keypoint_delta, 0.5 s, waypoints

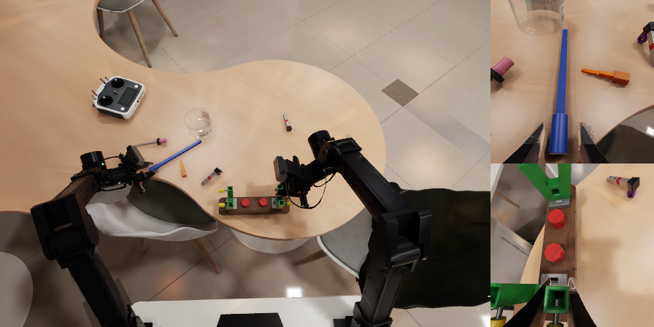R 99 768 321, -71 68 -18, -1 24 97, 16. L -331 860 447, 71 50 50, 58 0 -81, 33. Camera 877, -1 88 48, 100 1 0

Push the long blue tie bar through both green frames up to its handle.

R500500500499503514500496485 L502504502500504499493504505
